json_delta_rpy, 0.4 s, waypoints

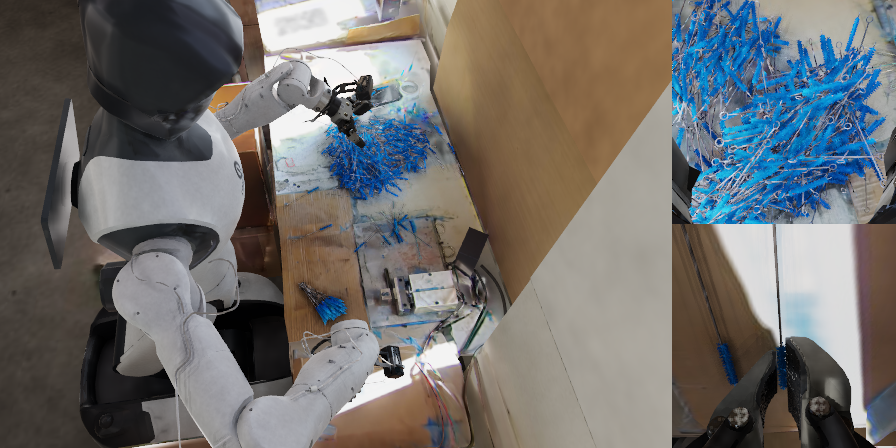R 304 -306 15, -1 0 -100, 0 -100 0, 5. L 455 341 186, 78 -21 -59, -27 -96 -1, 120. Camera 239 -619 1202, 7 54 -84, 99 -13 0

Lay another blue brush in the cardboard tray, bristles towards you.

{"right": {"position": {"x": 1.5, "y": 0.2, "z": 0.3}, "rotation": {"roll": 0.1, "pitch": -0.1, "yaw": -0.1}, "grip": 0.17}}
